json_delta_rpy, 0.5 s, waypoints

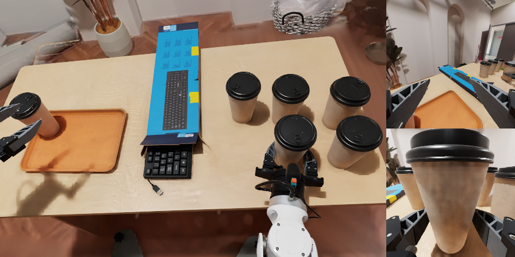R 471 -349 64, 98 -15 -15, -15 -99 -1, 69. L 460 264 235, 82 -55 -14, -55 -83 0, 82. Camera 138 -210 703, 51 15 -84, 7 -99 -13

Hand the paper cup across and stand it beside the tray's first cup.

{"right": {"position": {"x": -12.6, "y": 83.4, "z": 128.1}, "rotation": {"roll": -0.3, "pitch": -0.8, "yaw": 25.9}, "grip": 0.75}, "left": {"position": {"x": -12.6, "y": -66.9, "z": 1.4}, "rotation": {"roll": -0.1, "pitch": -0.3, "yaw": -16.1}, "grip": 1.00}}
